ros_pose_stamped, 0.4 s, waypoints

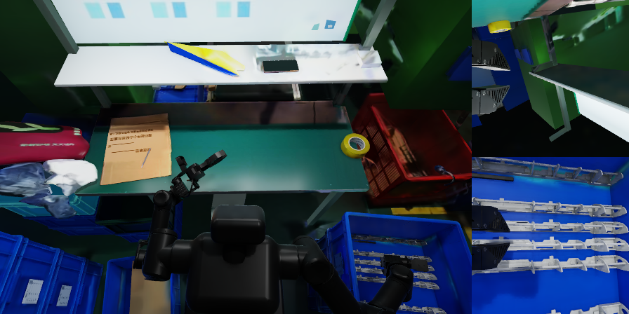R 58 -749 -189, 8 -29 -95, -99 7 -11, 16. L 465 66 202, 49 -82 31, -35 14 93, 24. Camera -126 -4 1182, 51 1 -86, 2 -100 0
right_pose: {position: {x: 0.0578, y: -0.7493, z: -0.1895}, orientation: {x: 0.670, y: -0.727, z: 0.136, w: 0.067}}
right_gripper: {position: 0.0161}
left_pose: {position: {x: 0.4653, y: 0.0663, z: 0.2017}, orientation: {x: 0.582, y: 0.091, z: 0.302, w: 0.749}}
left_gripper: {position: 0.0238}

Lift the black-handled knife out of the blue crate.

right_pose: {position: {x: 0.1712, y: -0.7306, z: -0.1866}, orientation: {x: 0.660, y: -0.730, z: 0.173, w: -0.043}}
right_gripper: {position: 0.0153}
left_pose: {position: {x: 0.4653, y: 0.0663, z: 0.2017}, orientation: {x: 0.583, y: 0.091, z: 0.302, w: 0.749}}
left_gripper: {position: 0.0242}
